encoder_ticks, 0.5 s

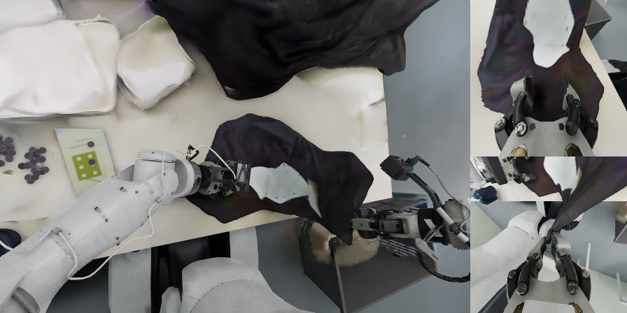R joints -12 8 12 -142 33 40 69, 170 -220 283, -16 42 -89, -6 -91 -42, 9. L joints 60 -60 -18 -81 79 -35 6, 243 -44 36, -8 -87 -49, -100 9 0, 50. Camera 309 192 717, -1 -33 -94, 0 -94 33
1915,2137,2179,430,2428,2505,2833,9,2727,1362,1839,1128,2947,1653,2119,50

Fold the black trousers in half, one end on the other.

1933,1960,2198,425,2474,2652,2782,0,2728,1362,1839,1128,2946,1653,2113,50
